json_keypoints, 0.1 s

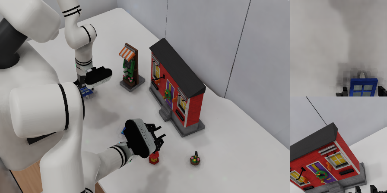R 303 -160 161, 86 21 -46, -5 -87 -50, 22. L 266 259 24, 2 26 -96, -100 9 0, 61. Camera -104 -627 989, 41 54 -73, 80 -60 0
{"right": {"points": [199.6, -185.7, 216.5, 304.2, -142.2, 171.8, 302.0, -178.5, 150.9]}, "left": {"points": [263.8, 227.3, 140.2, 226.3, 262.6, 24.6, 306.5, 255.3, 24.3]}}

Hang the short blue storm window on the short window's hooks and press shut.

{"right": {"points": [199.5, -185.8, 216.4, 304.1, -142.3, 171.6, 301.9, -178.5, 150.8]}, "left": {"points": [263.7, 227.4, 139.8, 229.2, 262.6, 24.2, 303.5, 255.7, 24.0]}}
